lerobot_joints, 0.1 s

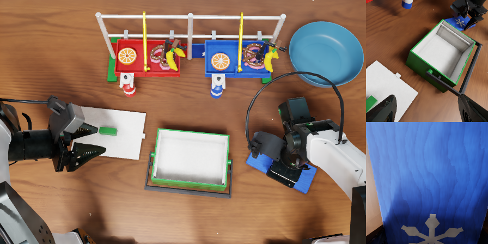R joints 11 91 42 -41 0 -53, 228 -213 13, 0 1 -100, 88 -47 -1, 72. L joints 28 90 59 -83 58 94, 241 223 177, 22 -83 -51, -84 -43 32, 54. Camera 28 32 901, 33 1 -94, 1 -100 -1
{"right_j1.pos": 11.2, "right_j2.pos": 90.5, "right_j3.pos": 42.1, "right_j4.pos": -41.2, "right_j5.pos": -0.5, "right_j6.pos": -53.1, "right_grip.pos": 80, "left_j1.pos": 28.4, "left_j2.pos": 89.9, "left_j3.pos": 59.3, "left_j4.pos": -82.9, "left_j5.pos": 57.6, "left_j6.pos": 93.6, "left_grip.pos": 60}

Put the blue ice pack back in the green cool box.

{"right_j1.pos": 11.3, "right_j2.pos": 90.0, "right_j3.pos": 42.7, "right_j4.pos": -41.8, "right_j5.pos": -0.2, "right_j6.pos": -52.8, "right_grip.pos": 73, "left_j1.pos": 28.4, "left_j2.pos": 89.9, "left_j3.pos": 59.3, "left_j4.pos": -82.9, "left_j5.pos": 57.6, "left_j6.pos": 93.6, "left_grip.pos": 60}
